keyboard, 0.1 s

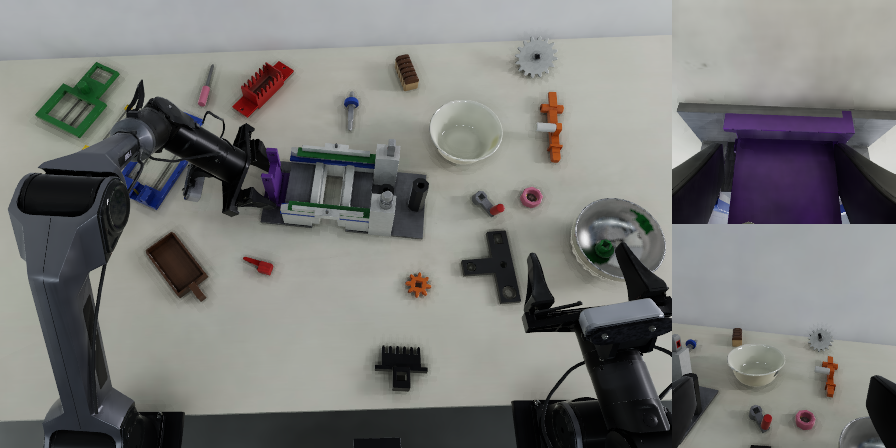R 281 601 209, -9 11 99, 99 -8 10, 100. L -134 797 417, 64 76 -8, 9 2 100, 63. Camera 830, -2 92 40, 100 2 0

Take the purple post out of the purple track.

L> a1 s3 x2
